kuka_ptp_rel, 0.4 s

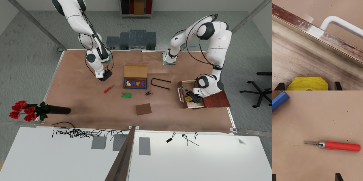R joints 4 -6 21 -137 3 131 -26, 434 -320 222, 0 0 -100, 76 -65 0, 81. L joints 30 28 -19 -108 -1 139 71, 646 631 129, 11 -18 -98, -83 -55 1, 68. Camera 854 35 1063, -31 -2 -95, -2 100 -1

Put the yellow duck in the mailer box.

R: GRIP(80.2)
L: PTP_REL {A1 0.06, A2 0.01, A3 -0.12, A4 0.00, A5 0.23, A6 0.00, A7 -0.37}
L: GRIP(68.9)
